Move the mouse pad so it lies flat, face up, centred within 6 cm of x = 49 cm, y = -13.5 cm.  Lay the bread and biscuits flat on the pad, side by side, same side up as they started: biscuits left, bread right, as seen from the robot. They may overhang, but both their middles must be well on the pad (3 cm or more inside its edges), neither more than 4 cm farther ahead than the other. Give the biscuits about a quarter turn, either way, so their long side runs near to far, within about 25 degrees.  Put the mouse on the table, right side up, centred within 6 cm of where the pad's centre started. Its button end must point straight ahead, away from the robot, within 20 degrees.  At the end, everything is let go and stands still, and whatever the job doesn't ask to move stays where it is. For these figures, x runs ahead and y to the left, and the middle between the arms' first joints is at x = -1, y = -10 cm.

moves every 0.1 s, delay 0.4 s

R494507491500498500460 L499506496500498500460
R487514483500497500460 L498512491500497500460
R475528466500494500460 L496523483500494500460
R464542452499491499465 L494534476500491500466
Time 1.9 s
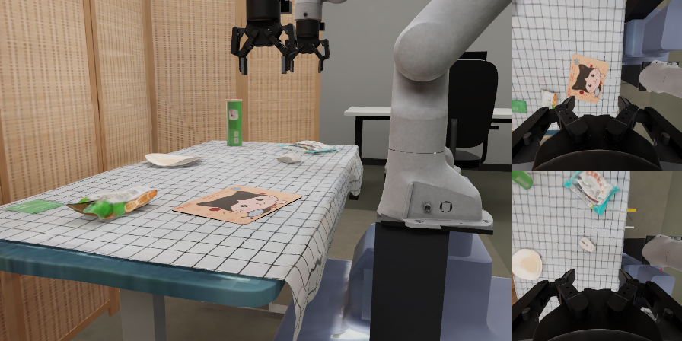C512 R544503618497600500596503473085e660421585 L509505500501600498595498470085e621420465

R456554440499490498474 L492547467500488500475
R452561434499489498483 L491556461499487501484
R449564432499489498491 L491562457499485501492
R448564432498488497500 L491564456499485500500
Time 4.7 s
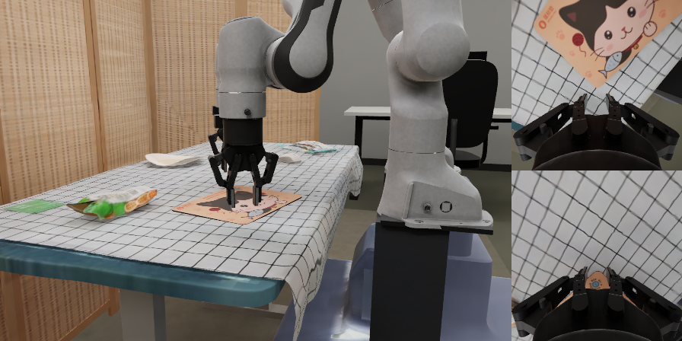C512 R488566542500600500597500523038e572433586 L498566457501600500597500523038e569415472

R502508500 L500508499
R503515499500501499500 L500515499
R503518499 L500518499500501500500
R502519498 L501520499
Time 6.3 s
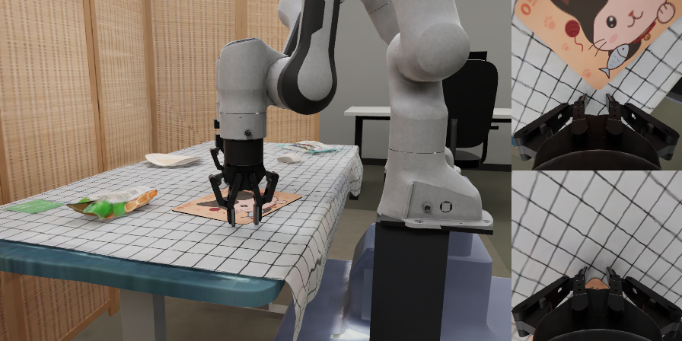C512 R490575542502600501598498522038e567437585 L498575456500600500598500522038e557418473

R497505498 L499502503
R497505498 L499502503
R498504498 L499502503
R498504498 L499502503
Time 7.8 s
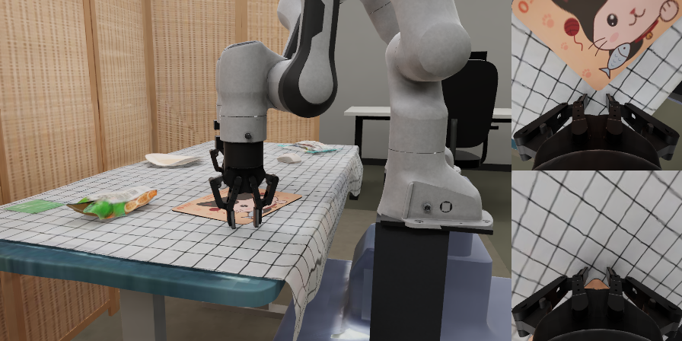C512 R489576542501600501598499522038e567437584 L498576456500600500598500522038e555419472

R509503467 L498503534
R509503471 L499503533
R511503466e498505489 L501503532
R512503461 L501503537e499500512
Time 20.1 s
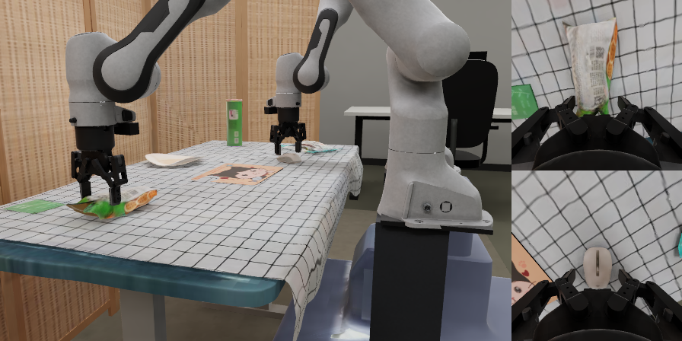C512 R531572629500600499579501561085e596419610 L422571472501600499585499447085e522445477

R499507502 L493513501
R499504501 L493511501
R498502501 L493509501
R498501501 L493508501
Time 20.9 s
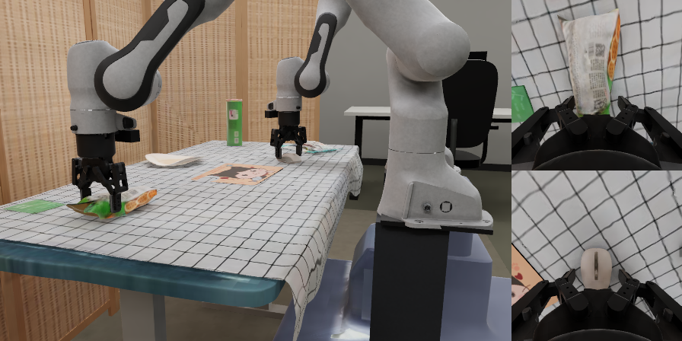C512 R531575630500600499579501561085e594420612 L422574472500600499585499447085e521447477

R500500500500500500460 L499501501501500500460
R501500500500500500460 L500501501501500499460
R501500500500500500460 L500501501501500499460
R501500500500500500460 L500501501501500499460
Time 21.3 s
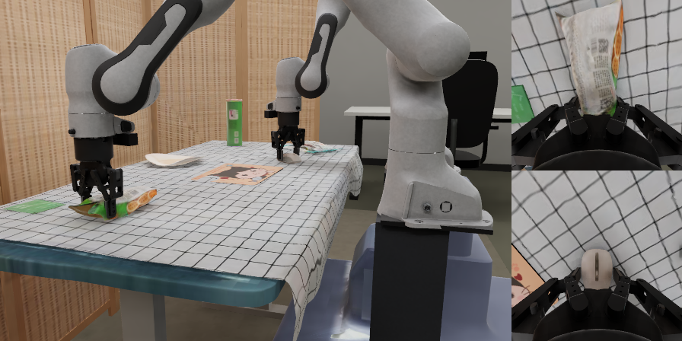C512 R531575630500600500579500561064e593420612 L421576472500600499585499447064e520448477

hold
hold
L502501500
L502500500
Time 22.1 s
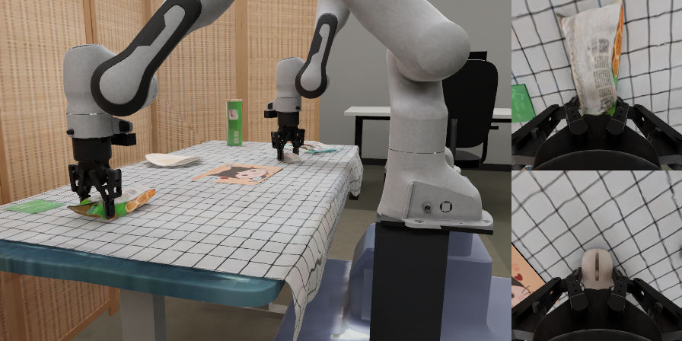C512 R531575630500600500579500561058e593420612 L420576472500600500586500448063e519449477

L502500500
L502500500
L502500500
L502500500
L502500500
L502500500
hold
R501493500 L502490500
R501486500 L502481500
R501477500 L508464511500505500490
R501469500 L512448521500510501490
R502463500 L524449545500519502490
R504459500 L538457564499527502490
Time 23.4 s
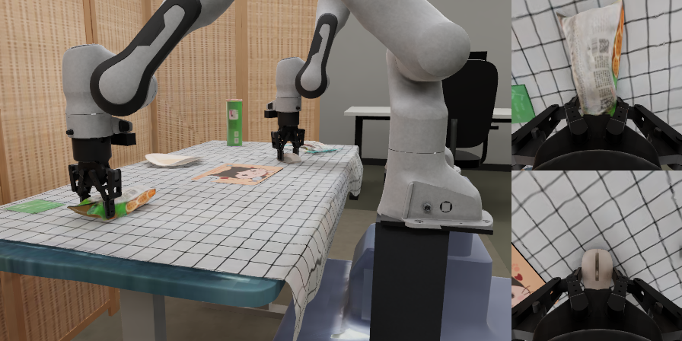C512 R531575630500600500579500561058e594420611 L420576472501600500585499448063e519448477

R505459499 L551470577498533502490
R506459499 L557480582497536502490
R507462498 L557485581497537504490
R507464498 L554487577498537505490
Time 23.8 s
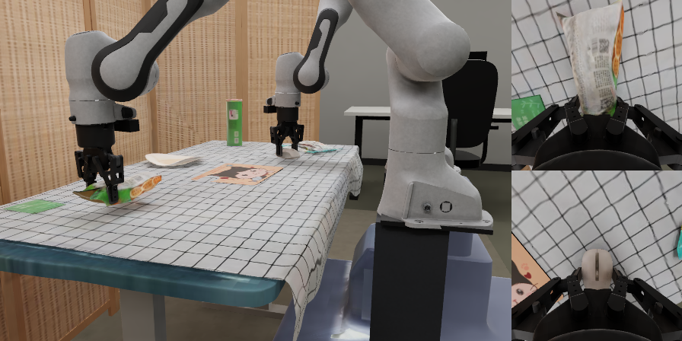C512 R530570630499600500580501560058e597418608 L423568480502600502579500438063e523444478

R507473497 L551486574498537506490
R506481496 L549486573499537506490
R506488495 L547485573499536506490
R505491495 L546486574499537506490
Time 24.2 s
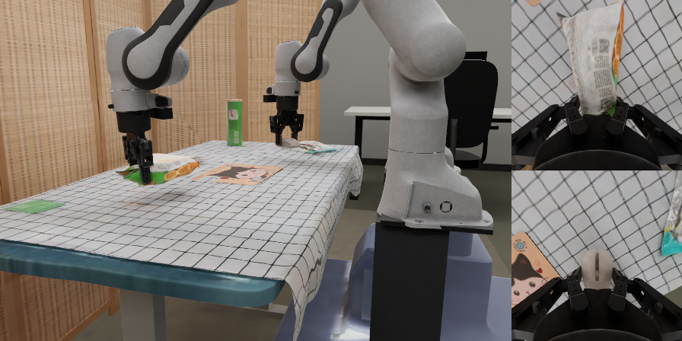C512 R529562630499600501580501560058e604415603 L435565504505600502556499417062e529437484

R504493497 L545486575499537506490
R502494499 L544487575500537506490
R501497501 L541492572500535506490
R501499502 L539497568500534506490
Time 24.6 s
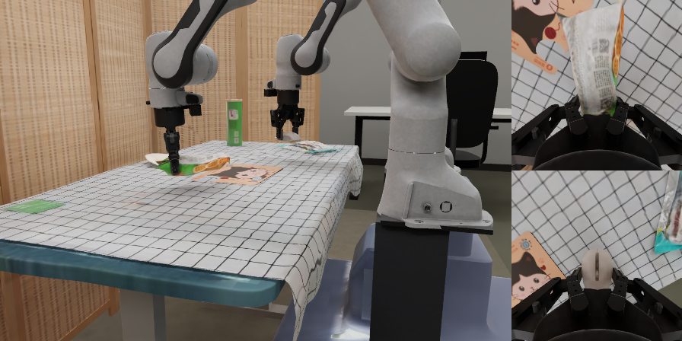C512 R530557630499600501580500561058e609414600 L453565533506600501517500401062e535433491

L526512548500525506490
L513527530500517505490
L500530513501509505490
L492528504501505505490
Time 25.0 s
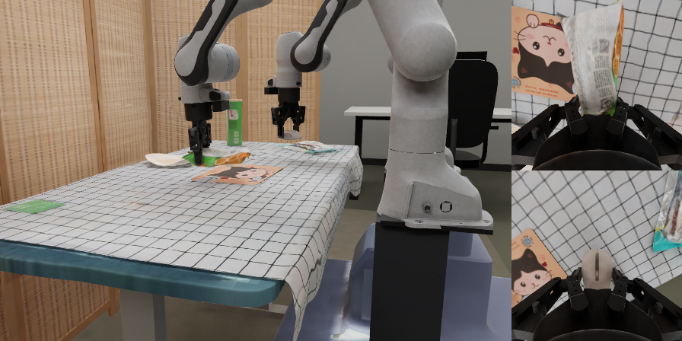C512 R531555629500600500579500561058e611414598 L466564555505600500484501401062e538432497

R498501499 L488520501501502505490
L487512501501502505490
L487504504501501506490
L488498505501501506490
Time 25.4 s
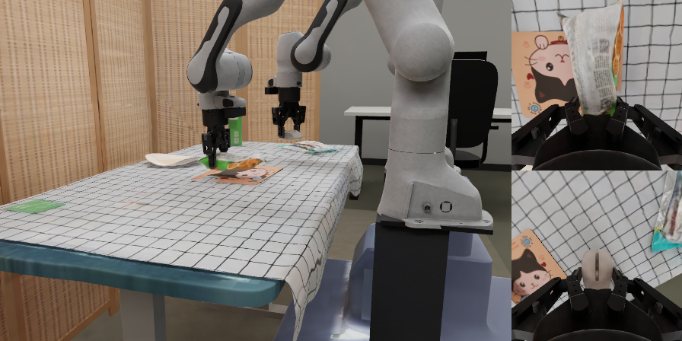C512 R531555630500600500579500561058e611414598 L476570568505600499463501407062e537435502

L488497505501501506490
L489497504501501506490
L489497504501501506490
L489497504501501506490
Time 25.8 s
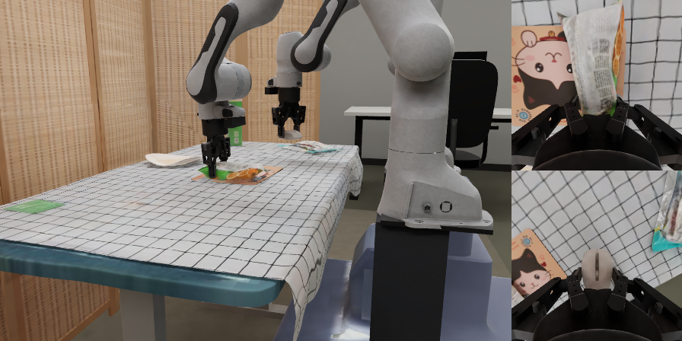C512 R531555630500600500579500561058e611414598 L476576567505600499463501407062e535437503

L492498503500501504490
L496498502
L498498502
L499498501
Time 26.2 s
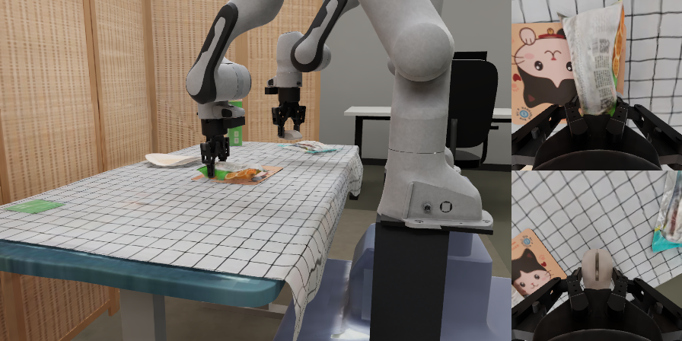C512 R531555630500600500579500561058e611414598 L474576567503600500462501408062e535438503

L500499500
hold
hold
hold
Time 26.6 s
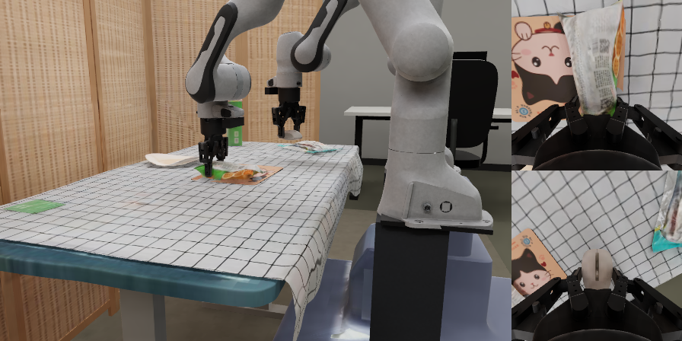C512 R531555630500600500579500561058e611414598 L473575568501600500461500408062e535438504

hold
hold
hold
L501500500500500500523
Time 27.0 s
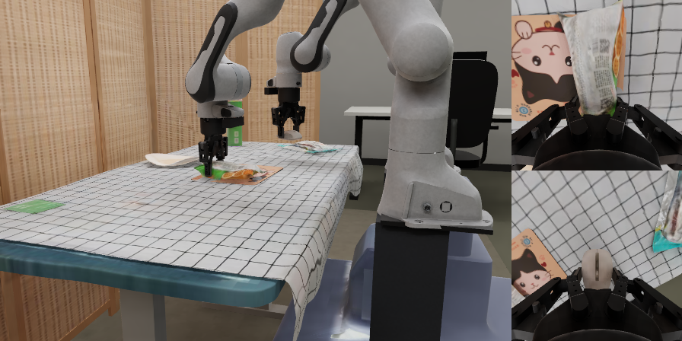C512 R531555630500600500579500561058e610414598 L472575568500600500461500408062e535438504

L501500500500500500523
L501500500500500500523
L501500500500500500516
L501500500500500500508
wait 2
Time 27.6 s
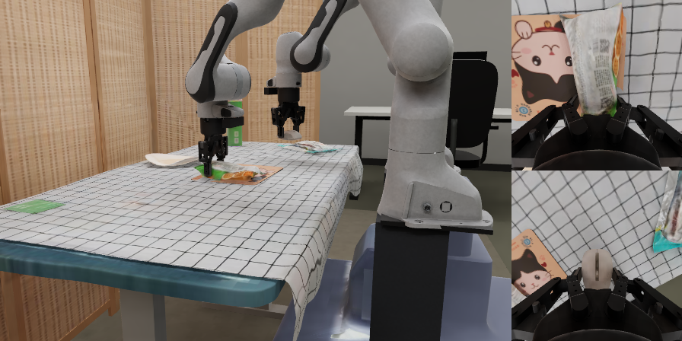C512 R531555630500600500579500561058e610414599 L472575568500600500461500408069e535438504

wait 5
L501490499
L501481499
R497500489500498500490 L501461499
R494499477500497500490 L502443498
R487499455500494500490 L503431482500496499500
R483499438500491500490 L503425467500493498500
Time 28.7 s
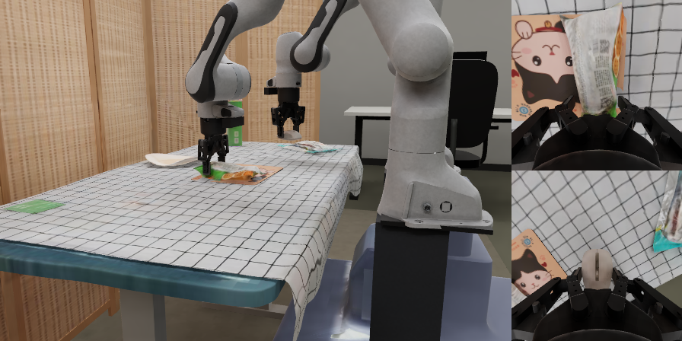C512 R531555629500600500579500561058e610414599 L472575568500600500461500408085e535438504

R478499422500489500490 L502442439500488497500
R476498414500488500490 L503461418500485497500
R474498411500488500490 L504480405501483497500
R474499411499488500490 L505490400501482497500
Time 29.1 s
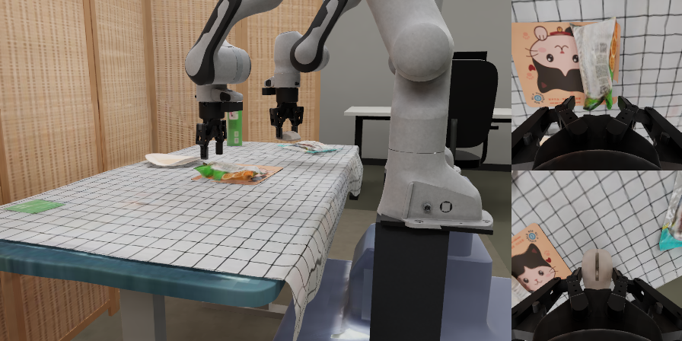C512 R529555625500600500577500563058e610414598 L471564569498600500462499407085e540433502

R473500413499488499490 L505493401501481498500
R473501415500488498490 L504492406502481499500
R472502416500488498490 L503491409503481500500
R472503415500488497490 L502490411503481500500
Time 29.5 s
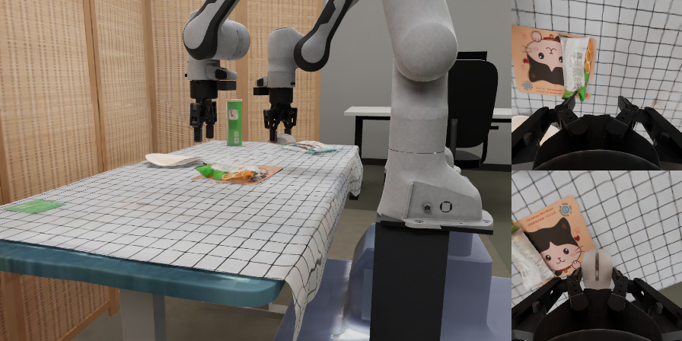C512 R523555600499600501569500572058e609414593 L468549551498600499477498403085e550423493

R472503415500487497490 L501490412503481501500
R471503414500487496490 L499490412503481501500
R470503414501488496490 L499491413503481501500
R469503414501488496490 L498492414503481501500
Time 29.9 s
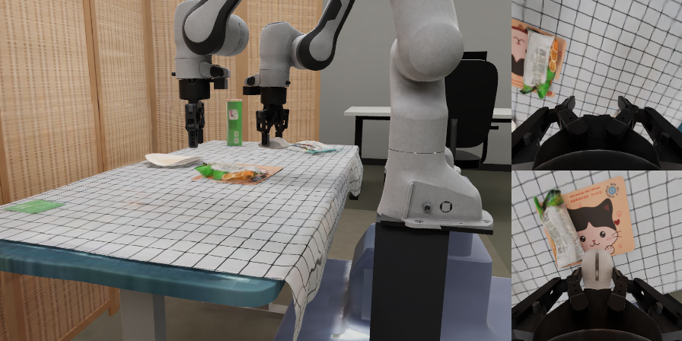C512 R515553572497600500559502581058e603415591 L467548520501600497498497400085e557419485

R467504413501488497490 L498492415503481501500
R467504413501488497490 L497492415503481501500
R467511418501488497490 L497493421503483500500
R468517424502489497490 L495492426503484500500
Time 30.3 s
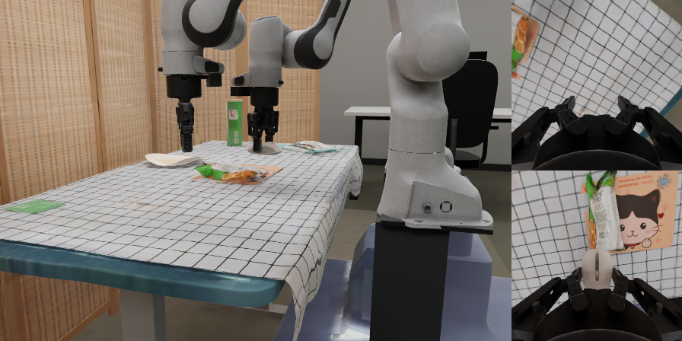C512 R508553541497600499546502589058e590420589 L465546488501600497523497403085e561417479

R471531443502492498490 L494493442504487500500
R475543460502494498490 L493495455504490500500
R480548480503497498490 L494498476504494499500
R484548492503498499490 L495501491503498498500
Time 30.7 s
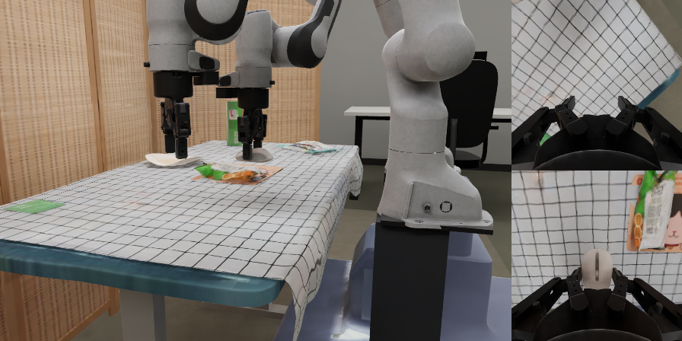C512 R502553517498600498535502593058e578428584 L465544464500600497541497409085e562416474

R486537499 L495502501503500498500
R487526500 L496502503503501498500
R488516500 L497501504503501498500
R488510500 L497500504503501498500
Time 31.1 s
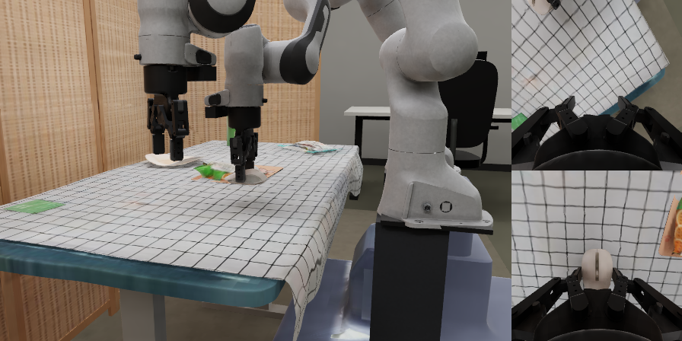C512 R498565500500600499528501596058e566441576 L464542446498600497553498415085e562416471

R489505500 L497500503503501499500
R490502500 L497500502
R491502501
R492502501
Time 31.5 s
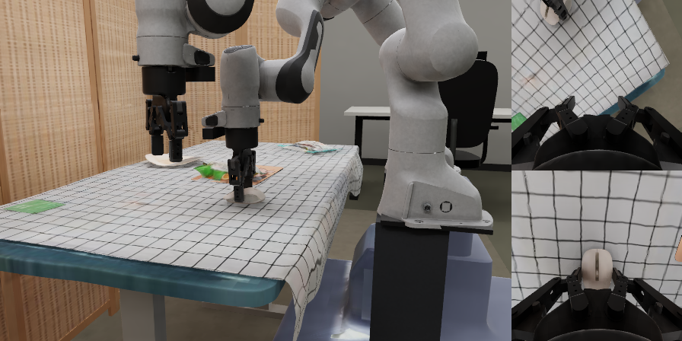C512 R497574500502600500527500596058e561447574 L464542445499600497553498415085e561417471

R492502501
R493501501
R495501501
R497501501
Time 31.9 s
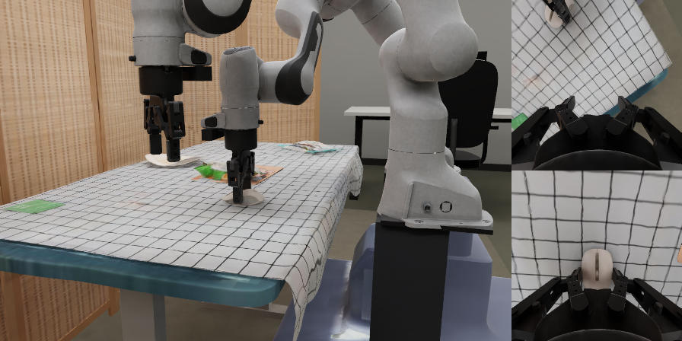C512 R496575499501600500527500596058e561448574 L463542446500600500553500415085e560417470

R499501501
hold
hold
hold
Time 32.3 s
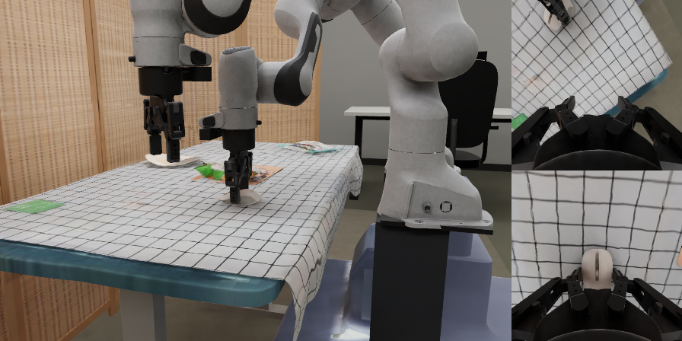C512 R494575500500600500527500596058e561448574 L463543446500600500553500415085e560417470

R500501501500500499527
R500501501500500499527
R500501501500500499527
R501501501500500499526
